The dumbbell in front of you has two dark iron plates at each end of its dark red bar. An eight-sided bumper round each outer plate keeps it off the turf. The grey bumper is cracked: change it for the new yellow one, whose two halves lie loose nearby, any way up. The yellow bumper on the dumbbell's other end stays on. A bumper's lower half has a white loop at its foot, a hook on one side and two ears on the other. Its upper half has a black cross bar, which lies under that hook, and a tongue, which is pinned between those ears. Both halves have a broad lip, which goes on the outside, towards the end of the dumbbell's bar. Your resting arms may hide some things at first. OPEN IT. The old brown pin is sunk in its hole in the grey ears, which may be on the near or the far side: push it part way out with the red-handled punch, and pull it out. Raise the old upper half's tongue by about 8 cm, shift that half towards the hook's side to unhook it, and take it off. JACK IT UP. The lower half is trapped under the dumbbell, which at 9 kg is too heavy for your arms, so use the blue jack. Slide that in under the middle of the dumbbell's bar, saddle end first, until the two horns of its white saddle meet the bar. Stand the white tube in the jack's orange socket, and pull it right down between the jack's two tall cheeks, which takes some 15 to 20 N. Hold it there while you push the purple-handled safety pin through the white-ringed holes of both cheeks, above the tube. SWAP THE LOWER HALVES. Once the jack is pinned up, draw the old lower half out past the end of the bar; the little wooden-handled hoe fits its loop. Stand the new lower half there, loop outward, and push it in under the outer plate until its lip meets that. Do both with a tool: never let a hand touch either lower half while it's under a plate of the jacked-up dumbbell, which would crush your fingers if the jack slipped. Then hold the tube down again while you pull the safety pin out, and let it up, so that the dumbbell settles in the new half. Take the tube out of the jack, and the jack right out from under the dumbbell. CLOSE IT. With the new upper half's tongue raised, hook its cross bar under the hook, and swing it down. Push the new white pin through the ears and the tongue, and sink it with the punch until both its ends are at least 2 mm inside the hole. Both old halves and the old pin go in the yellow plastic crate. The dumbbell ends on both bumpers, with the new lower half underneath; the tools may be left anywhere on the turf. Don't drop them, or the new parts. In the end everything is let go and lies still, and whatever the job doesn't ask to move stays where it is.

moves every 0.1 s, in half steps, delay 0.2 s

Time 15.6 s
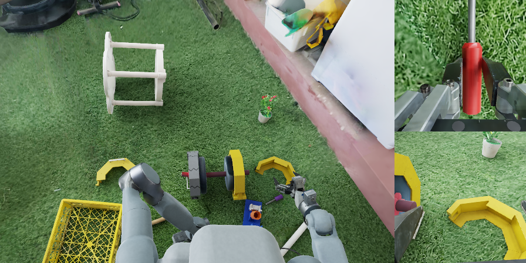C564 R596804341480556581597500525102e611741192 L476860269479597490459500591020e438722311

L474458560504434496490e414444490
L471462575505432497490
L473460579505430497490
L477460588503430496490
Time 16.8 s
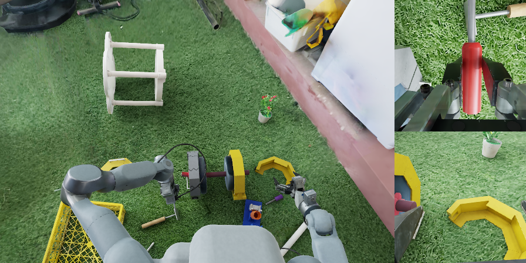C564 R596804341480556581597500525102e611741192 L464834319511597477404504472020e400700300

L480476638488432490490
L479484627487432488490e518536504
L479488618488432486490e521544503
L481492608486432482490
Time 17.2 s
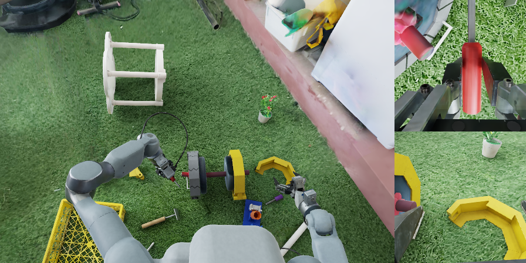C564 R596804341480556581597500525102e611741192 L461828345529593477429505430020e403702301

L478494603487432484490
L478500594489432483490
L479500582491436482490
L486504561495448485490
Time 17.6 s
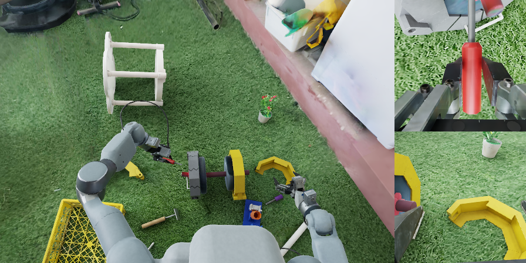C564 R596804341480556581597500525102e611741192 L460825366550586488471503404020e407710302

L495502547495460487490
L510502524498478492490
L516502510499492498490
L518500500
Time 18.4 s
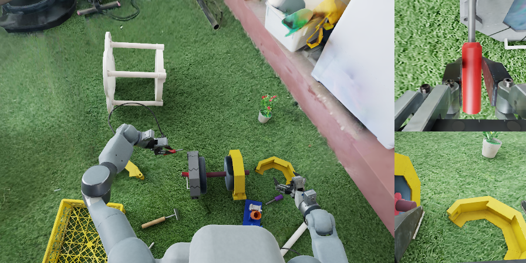C564 R596804341480556581597500525102e611741192 L461826378561579503506500400020e409715301

L498508501500500509490
L496518500500500518490
L499530498498500535490
L495544498497500551490
L507540496497504547490
L511534495497506538490
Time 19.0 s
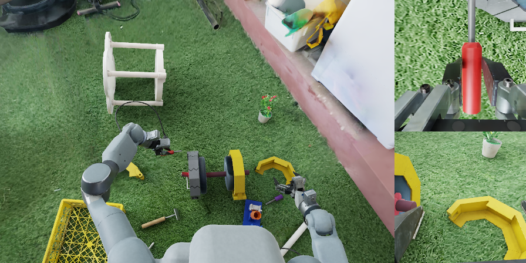C564 R596804341480556581597500525102e611741192 L457832378543590503508500400020e410713303

L505522497498502523490
L514508502501500511490
L517502503
L523500502
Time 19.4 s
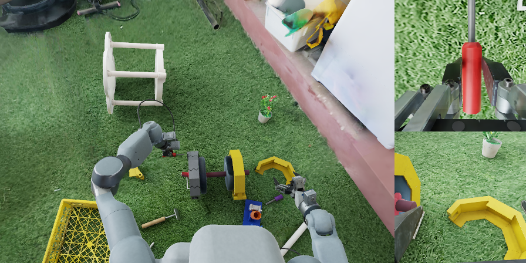C564 R596804341480556581597500525102e611741192 L460837378522597501506499400020e417712308

L526498503
L524498503
L520498503
L517498503
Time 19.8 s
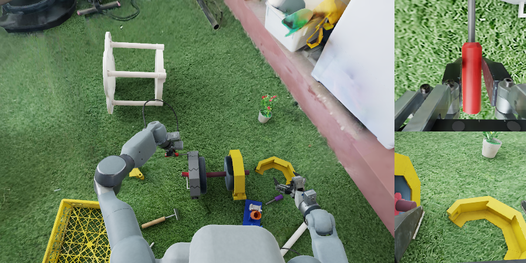C564 R596804341480556581597500525102e611741192 L463838378520598501507500400020e419712309

L515498503
L514498502
L507498501
hold
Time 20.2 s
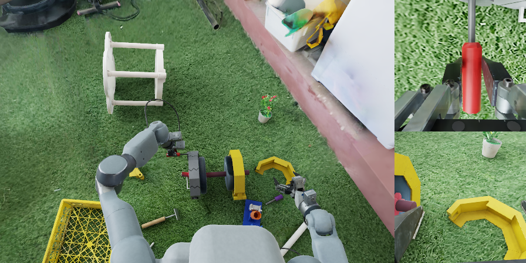C564 R596804341480556581597500525102e611741192 L465838378520598501507500400020e420712309

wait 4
L512498501
L519500502
L530500502
L537498502
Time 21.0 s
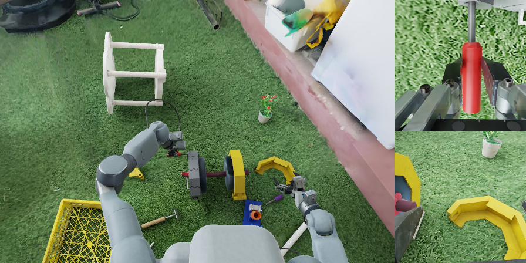C564 R596804341480556581597500525102e611741192 L466838378520598501507500400020e421712309

L526500503
L519500502
L507500501
hold
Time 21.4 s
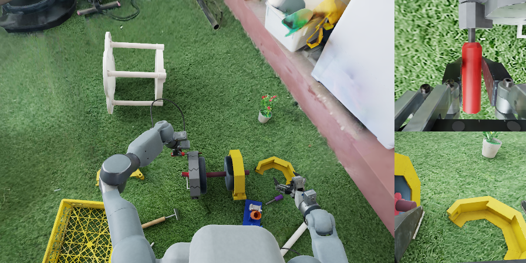C564 R596804341480556581597500525102e611741192 L472837379520598501506500400020e423713310

hold
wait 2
L484502499
L470502498
L446502496
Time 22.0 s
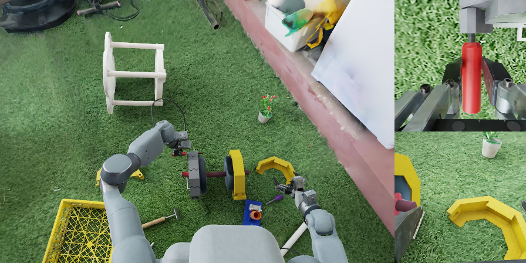C564 R596804341480556581597500525102e611741192 L473837379521598501506500400020e423713310

L433504496
L436502490
L441502481
L441506449500502504490
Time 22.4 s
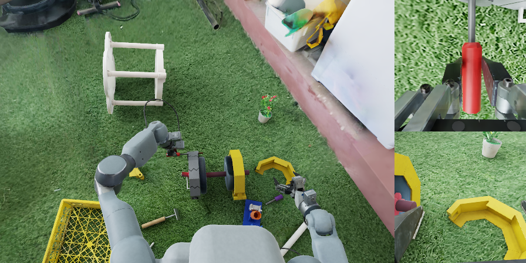C564 R596804341480556581597500525102e611741192 L463838378521598501506500400020e418712308

L440510423
L439518394499504503490
L435526381
L433536373e422504416
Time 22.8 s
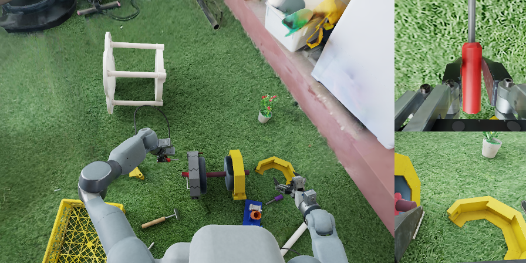C564 R596804341480556581597500525102e611741192 L450838368518598502506501400020e406709301

L432542375e431508416
L436544382
L431544387
L430546392
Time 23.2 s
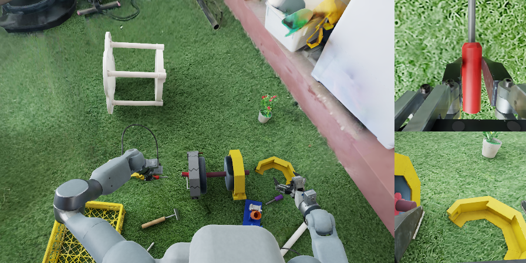C564 R596804341480556581597500525102e611741192 L437844347518598502505501400020e392708288

L427546396497498499490
L443540419
L450538438
L473538469e501520484
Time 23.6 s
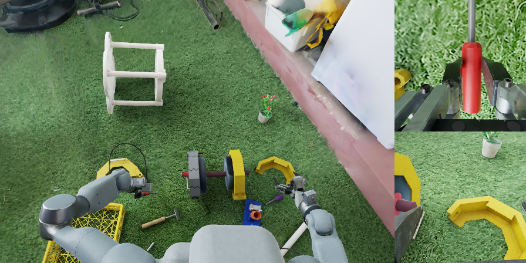C564 R596804341480556581597500525102e611741192 L422854325519598502506501400020e384708275

L479540481e507526492
L493530495
L497520499
L496510500500500500518
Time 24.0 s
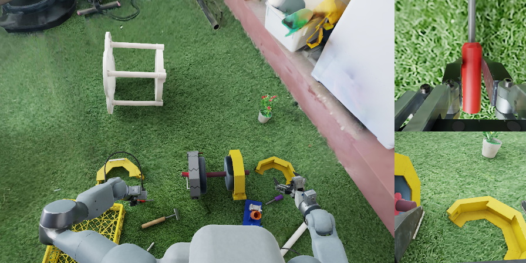C564 R596804341480556581597500525102e611741192 L417861319519598501506500400020e384711272

L497504499500500500518
L497502499500500500516
L499502498500500500505
hold
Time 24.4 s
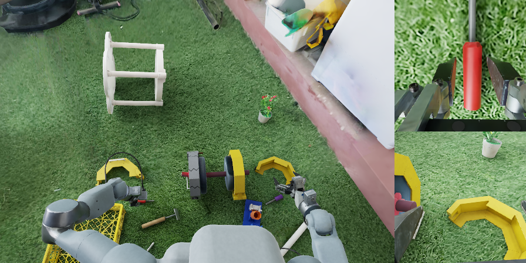C564 R596804341480556581597500525102e611741192 L417863319519598501506500400034e385712273

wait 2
L495486498
L493472499
L493448508
L501436515
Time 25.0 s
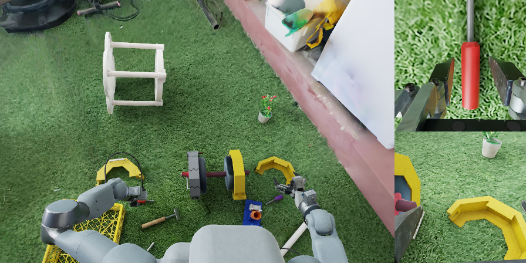C564 R596804341480556581597500525102e611741192 L417861319519598501506500400037e384711272

L526438543502506504513
L546446564501510506513
L572440589501512506509
L574434597500510509500
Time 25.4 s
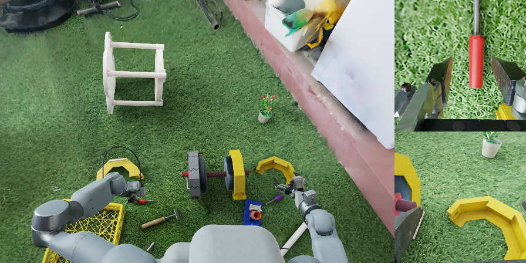C564 R596804341480556581597500525102e611741192 L416852322516599500505499400041e381705271

L578430601502510508500e535506556
L578430601502508508500e541508558
L578434600502504508500
L577434602504504507500
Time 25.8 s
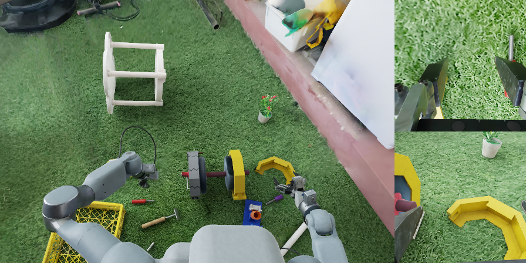C564 R596804341480556581597500525102e611741192 L432838341509600498497498400049e389706283

L575436599503500505500
L576438596503498505500
L583442593502494504500
L588446590502492504500
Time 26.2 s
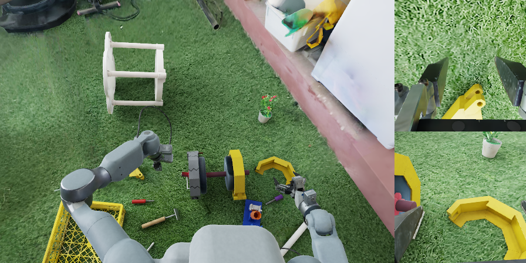C564 R596804341480556581597500525102e611741192 L449825360505600498495499400049e400705297

L596458583503490501500
L606468576502488499500
L609490557499490498500
L614506548500492496500
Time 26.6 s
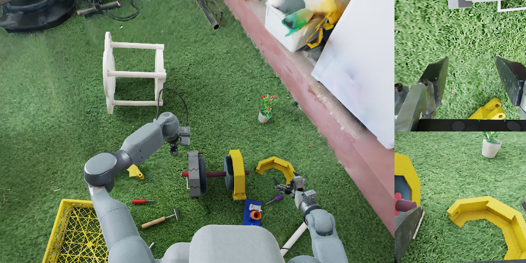C564 R596804341480556581597500525102e611741192 L469816377504600499501499400049e417705310

L595520528499494498500e590534519
L576530513499496498500
L549526504
L527516504
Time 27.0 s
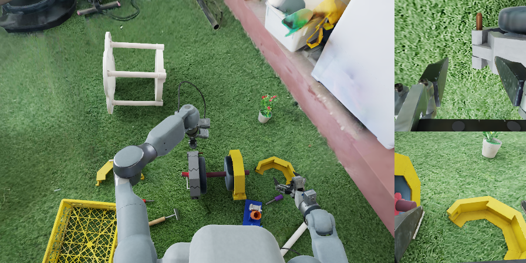C564 R596804341480556581597500525102e611741192 L492817384506600499504499400049e437709317

L507506505
hold
hold
hold
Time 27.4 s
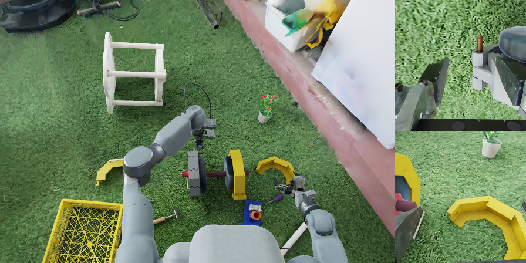C564 R596804341480556581597500525102e611741192 L498820385507600499505499400049e443712317

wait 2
L504516494498502501478
L506530486496504502478
L510552475497502504485
L510564470501498506500
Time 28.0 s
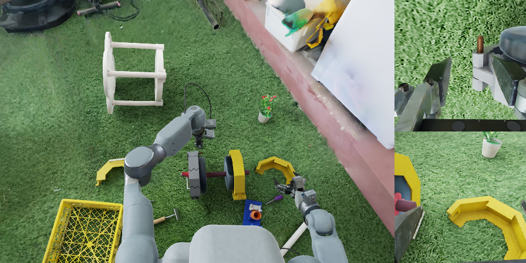C564 R596804341480556581597500525102e611741192 L498821384507600498505498400037e444713317

L507564478
L505554488
L496536500
L493526499
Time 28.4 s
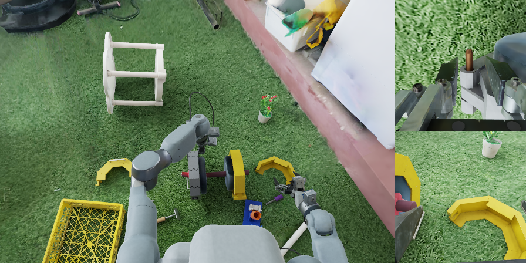C564 R596804341480556581597500525102e611741192 L500832380505600498505498400028e448718315

L498512501500498500472
L500504500500500500472
L498500501500500500483
L500500500500500500492
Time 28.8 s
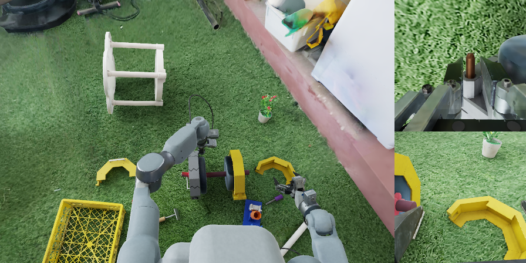C564 R596804341480556581597500525102e611741192 L500837380504600498506498400018e452721314

L500500500501500502492
L500500500501500502492
hold
hold
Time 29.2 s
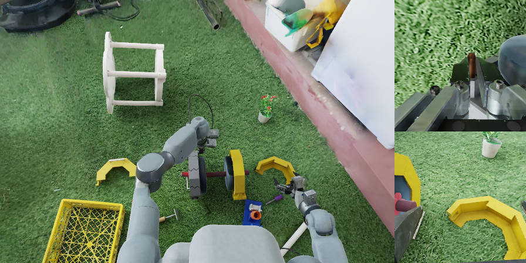C564 R596804341480556581597500525102e611741192 L500837380504600498506498400009e452721314

R494498492494504501468 L512500501
R490494485487506500468 L525500501
R481486480484508499476 L538498503
R480484479482510500493 L541498502
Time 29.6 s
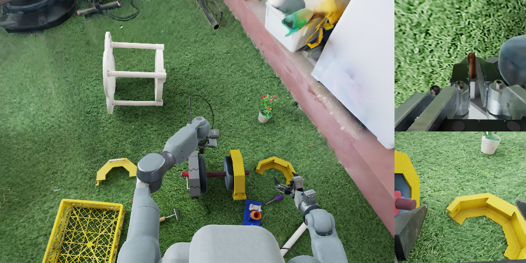C564 R596804340481559579597500523085e611741192 L501837380504600499506498400009e453721314

R477484476483510502500e512490501 L531494504
R481482480484508499500e521486505 L528490506502500499492
R479488477483506497500 L513470513509498500492
R477486480485508501500 L502450517515498499492
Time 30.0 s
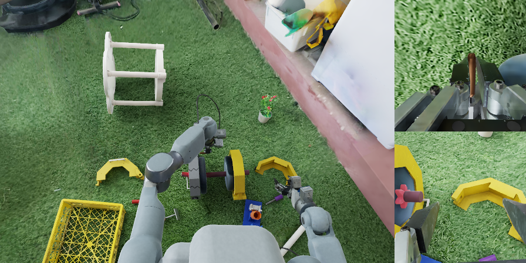C564 R593802336486567573599503515070e611741191 L508837380504600499505498400009e460721315

R481486480484506499500e600426548 L501442515514502497492
R482490478483504497500e590430553 L505446511514504497492
R482490478483504497500 L508448512514502497492
R479488481484506499500 L503450510513502498492
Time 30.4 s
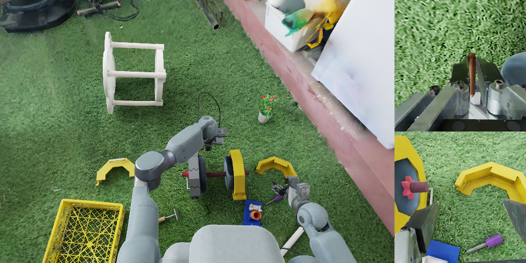C564 R590800331491577563600505507070e625731198 L508829384504600508506508401009e450718316

R480488483486506498500e543464550 L497446513515502499492
R482488482486506498500e539466550 L486446516517502503492e480378535
R480488479484506499500 L463444516516504505492e472398521
R478486475484506499500 L454448512513504504492
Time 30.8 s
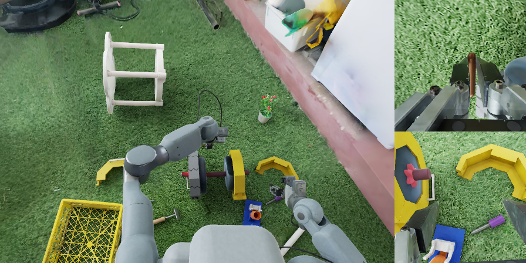C564 R587799326495585553600505501070e635723208 L511819385507598517507517402009e443707319

R473486469484508499500e516492541 L445454503508504503492
R471486465484508499500e513494543 L435458495505506502492
R465488457484506499500 L408468491501506502492
R464488451484506499500 L393478483496508502492e431440479
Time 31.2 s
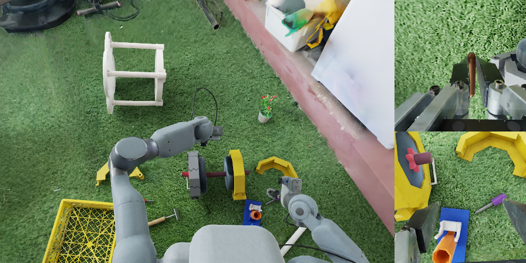C564 R583797320498590543600505495070e639721215 L503810388505597525505525403009e436693321

R451490439485506501500e506498530 L379484474493510504492e433438474
R449492434487508502500e512490532 L370484469491510505492
R452494428488504499500 L371490453488510504492
R452496428489502501500 L375494444488512506492
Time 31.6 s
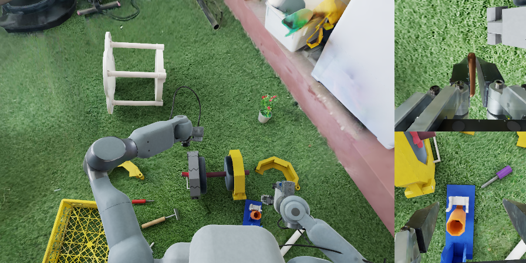C564 R575795308501595531599503487070e639723221 L479805384505597522497522403009e420682315

R459496449492502502500e505496518 L385500428487514505492
R473500464e514482527 L389504419487514505492
R494498488 L394508410485514505492
R497498495 L401508407485514505492
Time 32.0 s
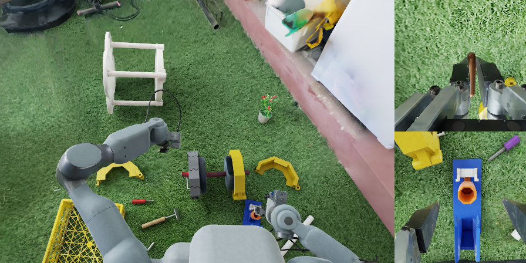C564 R567795296502597524599502484070e639723224 L454804372503599513488514402009e406675306

Re514474522 L401506407485514505492
Re518470527 L398508406482516505492e441498438
L399508408484516504492e444504434
L402508408485512505492
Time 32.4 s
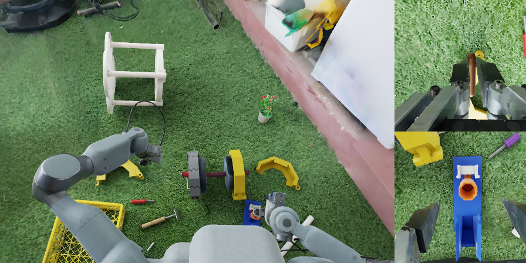C564 R567795295502597524599502484070e641720227 L432806353500600502476502403009e394671295

L403508406485514505492
Re510480520 L402508408484516504492
Re511476521 L398510406485514505492
L400508409485514505492e461514428
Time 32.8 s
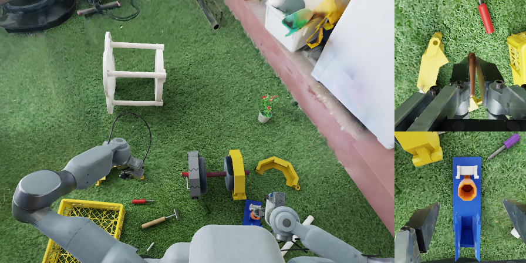C564 R566795295502597524599502484070e642718229 L411809335495600491465490407009e385671283

L403508406484514504492e462520425
L403510410487512505492
L399508412485512505492
Re506486512 L399508412485512505492
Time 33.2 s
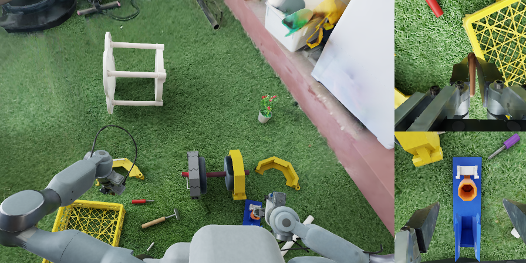C564 R567795295502597524599502485070e644715231 L391811315490598481455479413009e378673269

Re508482516 L411506426489510505492
L429506435490508503492
L453504461492506502492
L468502476
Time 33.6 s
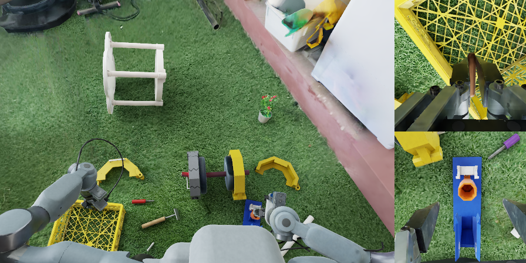C564 R567795295502597524599502484070e644713233 L372812299484595473447469421009e374676258

L484500490e495512480
L494500492e496510484
hold
hold
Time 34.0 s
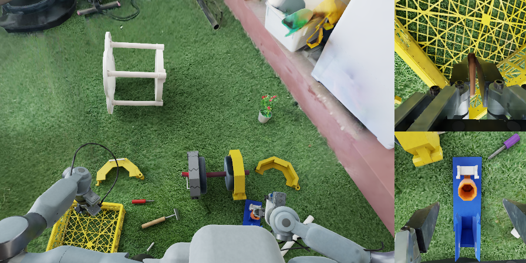C564 R567795295502597524599502485070e645713233 L367813294483594471446466423009e373677254

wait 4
R497510490498502501500 L496512493
R495518480 L494526488498498501492
R491540455493502499500 L484560468496496502492
R483556435488504499500 L477586455496494502492
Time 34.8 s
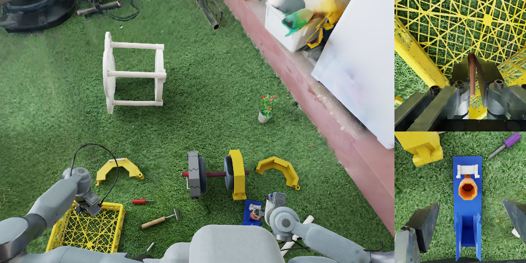C564 R566795294502597524599502484070e645713233 L367814294484594471446467422009e372678253

R481564422488506499500 L467604436495496503492
R483566421488506499500e489522483 L464612433495498503492
R486562442491502500500e490520489 L464612433497500504492e522564552
R492558466494500501500 L464608438e520574535
